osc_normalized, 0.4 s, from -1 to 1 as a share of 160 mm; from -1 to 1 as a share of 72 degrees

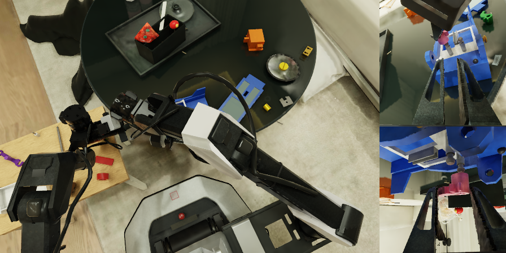R 466 -89 89, 52 -37 -77, 57 82 -1, 30. L 461 -2 85, 0 -99 -11, -92 5 -39, 15. Camera 157 -33 742, 31 -13 -94, -39 -92 0

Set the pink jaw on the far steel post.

[-0.020, 0.013, -0.005, -0.001, 0.001, -0.001, 0.64, 0.003, -0.001, 0.006, -0.001, -0.003, -0.001, 0.71]
